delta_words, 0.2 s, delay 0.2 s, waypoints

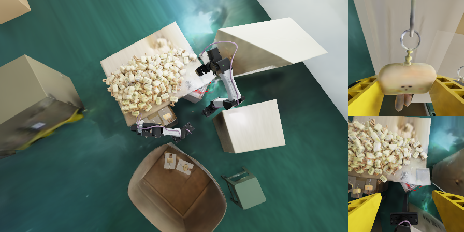R 204 995 460, -31 88 35, 77 2 63, 94. L -267 1427 20, 2 100 0, 78 -2 62, 68. Camera 1439, 0 99 11, 100 0 0

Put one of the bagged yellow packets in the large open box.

L left 1 up 11 near 5 tipaway 0 close 8
